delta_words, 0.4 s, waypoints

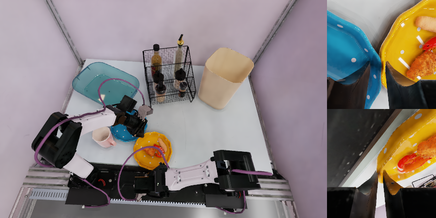R 16 836 185, -12 88 45, -56 -44 70, 6. L -94 833 349, 57 82 7, 58 -34 -74, 22. Camera 864, 2 86 51, 100 -2 0

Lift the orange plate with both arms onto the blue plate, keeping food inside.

R left 10 up 39 away 22 ccw 5 tipleft 1 close 6 L left 18 up 38 away 12 ccw 5 close 22
